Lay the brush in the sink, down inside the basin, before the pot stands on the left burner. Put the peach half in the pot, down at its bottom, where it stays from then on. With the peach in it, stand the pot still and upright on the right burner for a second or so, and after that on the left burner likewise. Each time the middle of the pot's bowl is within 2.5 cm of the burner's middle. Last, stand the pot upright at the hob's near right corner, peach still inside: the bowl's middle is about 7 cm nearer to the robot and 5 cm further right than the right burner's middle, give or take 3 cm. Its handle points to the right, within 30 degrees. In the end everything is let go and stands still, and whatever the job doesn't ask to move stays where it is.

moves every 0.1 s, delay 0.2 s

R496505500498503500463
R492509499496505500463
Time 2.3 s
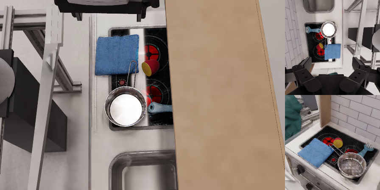C572 R491616316496600501400496499085e375528312

R490523497494514498466
R491532494495522497475
R500544490496529495484
R509547490498534493493
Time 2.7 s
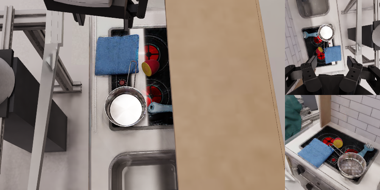C572 R488622316497600497401497515059e374529314

R516548490500535493500
R516549490502535494500
R518547489503535494500
R518547490504535494500
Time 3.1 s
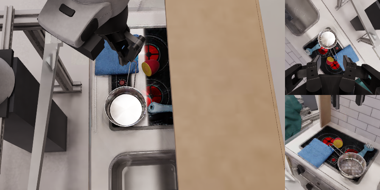C572 R492644310504600496425506566048e386525320

R520547491505533493500
R522547491505532493500
R527548491506529492500
R532547492506526491500
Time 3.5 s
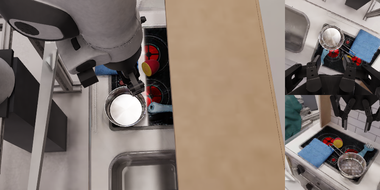C572 R498661306510599498462506592048e408521318

R534541493504520491500
R530535495503516493500
R521521498502511495500
R513513499501506497500
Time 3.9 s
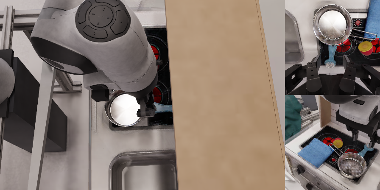C572 R511681302523597499500501600048e441527309

R505504499500503498500
R502502500
hold
hold
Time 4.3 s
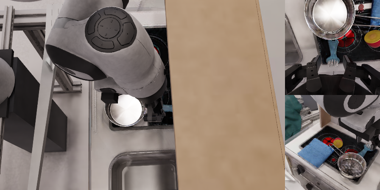C572 R515684301526597499505500600048e450531306

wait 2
R502505500
R505510501500500498500
R510520502500501497500
R513527502500501496500
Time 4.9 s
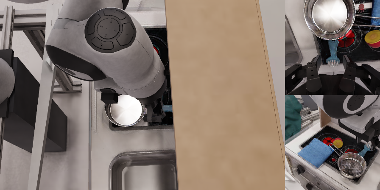C572 R515685301526596498506500600048e452532306

R512526502500500497500
R509519501
R505510499
R504505499
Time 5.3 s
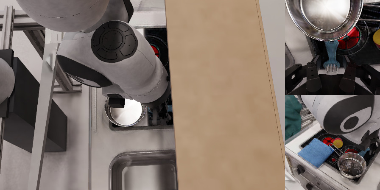C572 R519695302531595498507500600048e463541302

R502502500
hold
hold
hold
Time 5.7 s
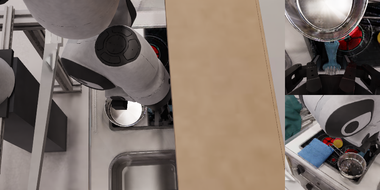C572 R520697302531595498507500600048e466543302

R500500500500500500460
R500500500500500500460
R500500500500500500460
R500501503500500500464
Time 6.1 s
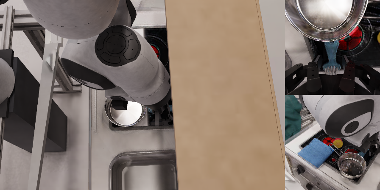C572 R520696301531595498507500600035e466543302

R500501502500500500473
R499502501500500501482
R499503499500500501482
R499503499500500501482
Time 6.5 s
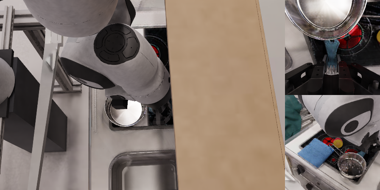C572 R520696302532595498506500600018e465543302

R499502499
R499502499
R499502499
R499502499
R499502499
R499502499
R499502499
R499496499
R498489499
R497472495
R497458491501500501490
R490469469501499503490
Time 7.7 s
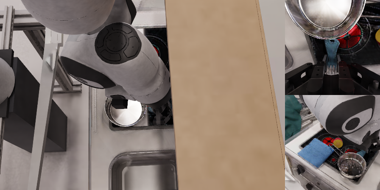C572 R520693302531595498506500600018e462540302

R486488448499497505490
R483505434497496505490
R486504439497496505490
R489509447499497505490
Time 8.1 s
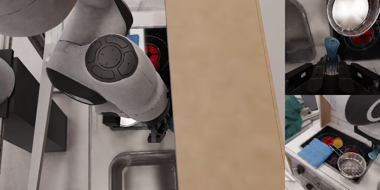C572 R514685283525597497503502600018e449532297

R488518447500497505490
R493539467502497502490
R499551487504499501490
R505545497503500499490
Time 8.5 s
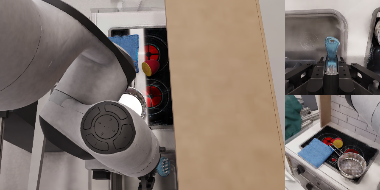C572 R509690265519598498499502600018e449536286

R506531489
R503514486
R500510494
R502503499
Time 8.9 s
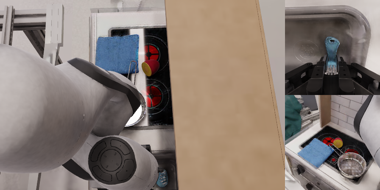C572 R509708260519598501499499600018e458549274

R502500499
hold
hold
hold
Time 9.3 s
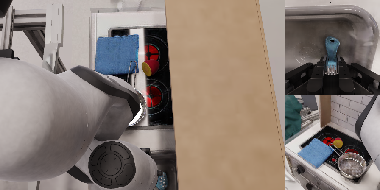C572 R509709260519598501498499600018e459551272

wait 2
R500500500500500500514
R500499500500500500513
R500499500500500500513
R500499500500500500506
R500494503
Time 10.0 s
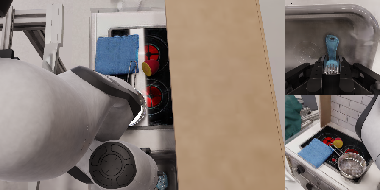C572 R509709260519598501498499600028e458551273

R500488505
R499474510
R498465512
R498451510499500500500
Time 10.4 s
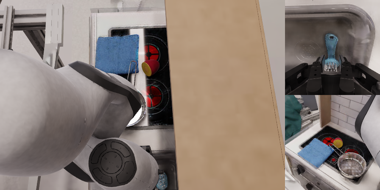C572 R510706261519598501498500600031e456547275

R498443507497499500500
R496454525497494501500
R494470547498489501500
R494492563499486500500
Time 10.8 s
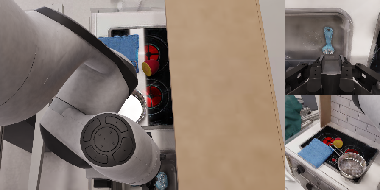C572 R509683266519598498494503600031e445533289

R494498560500486500500
R494501559501486500500
R496499559501486500500
R495499559501486499500
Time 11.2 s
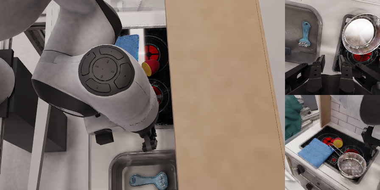C572 R508682290518598501475503597031e441528299

R495501561502486500500
R496501553502488499500
R497502545502489499500
R497502530502493499500
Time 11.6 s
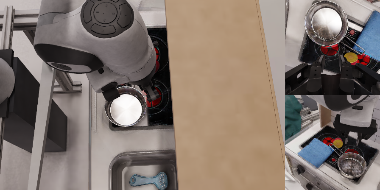C572 R507682315518598507454502589031e442527305

R497502519502496500500
R500500505
hold
hold
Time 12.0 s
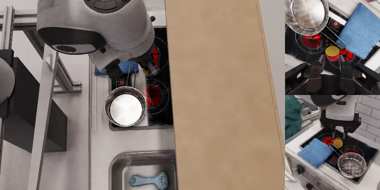C572 R506682326517598511446500584031e444528307

hold
hold
R500505501500497500535
R501510501500495500535
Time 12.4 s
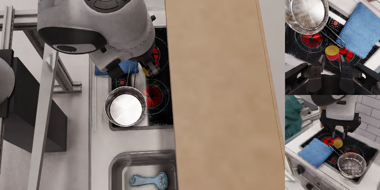C572 R506682326517598511446500584031e444528307

R504520502500493499532
R506527502500490499523
R505526502500494500515
R505519500500498500507
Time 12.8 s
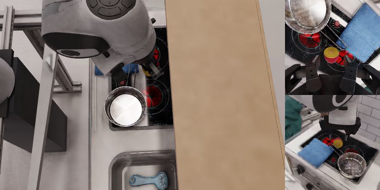C572 R507689328516598513437500578059e451532306

R504508499
R501505501
R501502500
hold
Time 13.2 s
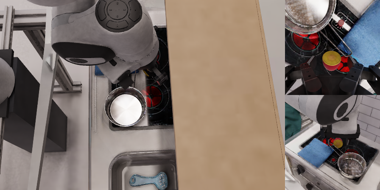C572 R508695328516598514436499576066e459537305

hold
hold
hold
hold
hold
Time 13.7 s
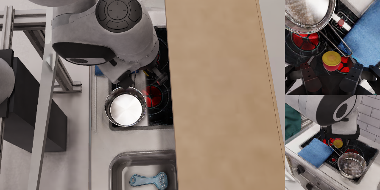C572 R508695328516598514436500577066e459537306

hold
R500500500500500500460
R500500500500500500460
R500500500500500500460
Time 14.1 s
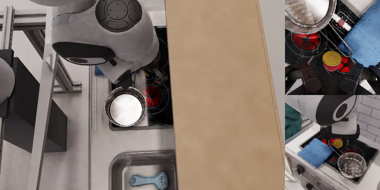C572 R508695328516598513436500577062e459537306

R500500500500500500460
R500500500500500500460
R500500500500500500463
R500500500500500500464
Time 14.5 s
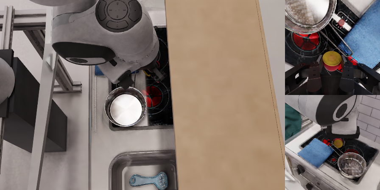C572 R508695328516598513436500577036e459537306

R500494500500500500464
R500488500
R499472499497499499490
R498461498495498499490
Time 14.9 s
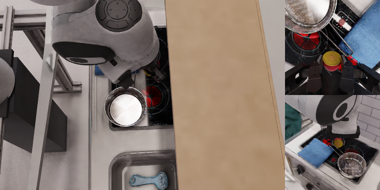C572 R508694328516598513436500577036e457536306

R488468484491486501490
R479484469488475504490
R476499454490470506490
R478501456492468507490
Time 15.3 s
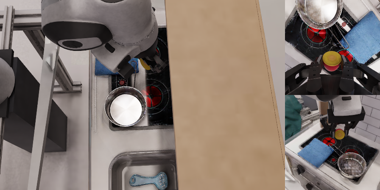C572 R504681322513599505421508561036e441527311

R481500463494472507490
R483500468496476506490
R488500481499484504490
R492500486500491503490
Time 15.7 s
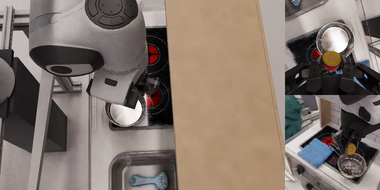C572 R496682307503600499402503522036e436525308

R497499496500495502490
hold
hold
hold
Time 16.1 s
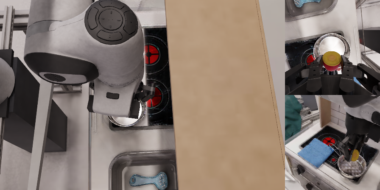C572 R494682304500600500401500514036e435524308

hold
hold
hold
hold
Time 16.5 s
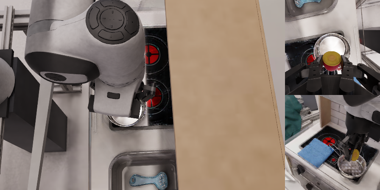C572 R494682304500600500401500514036e435524308

R499503497
R499507494
R499518494501501499490
R500526496
R501525499
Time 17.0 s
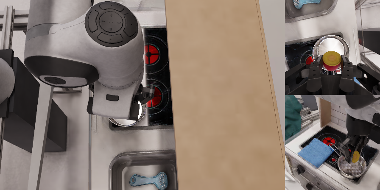C572 R493683302500600500401500514036e437525306

R502518500
R503509500
R501507500
R501504499
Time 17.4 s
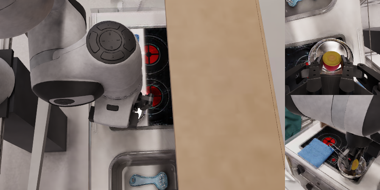C572 R493692302500600501401500514036e447530301

R501501499
R501501500
hold
R500500500500500500514
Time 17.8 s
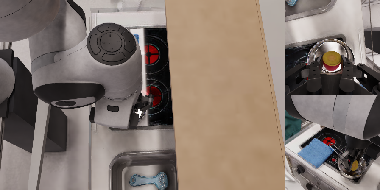C572 R493693302500600501401500514036e449531302

R500500500500500500508
R500500500500500500508
hold
R500494500
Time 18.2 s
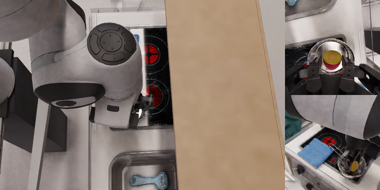C572 R493693302500600500401500514044e448531302

R500488500
R501477508497500500500
R501471516495500499500
R504482535499500498500
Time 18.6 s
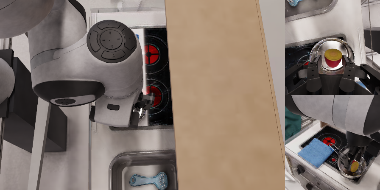C572 R494689302501600499401501514044e445529303

R505496542503500498500
R504506531504500499500
R504503518
R502499505
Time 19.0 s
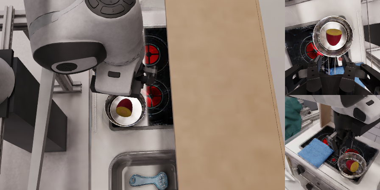C572 R496685316504600500401504514044e439526309

hold
hold
hold
hold
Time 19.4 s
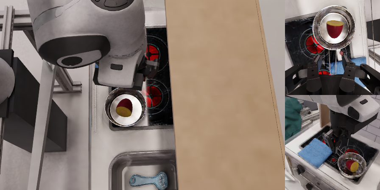C572 R497685318504600500401504514044e441526310

hold
R500504500500500501500
R499509500500500503500
R500518501500500503500
R501523501500499503500
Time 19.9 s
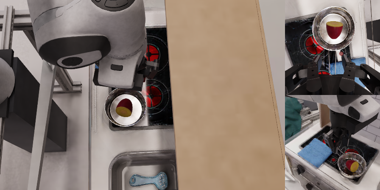C572 R496686318502600500401502514044e443528310

R501520501
R501514501
R502505500
R500502501
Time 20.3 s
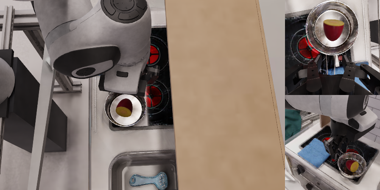C572 R496694317499600500401499513044e451531309

hold
hold
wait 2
R500500501500500500460
R500500501500500500460
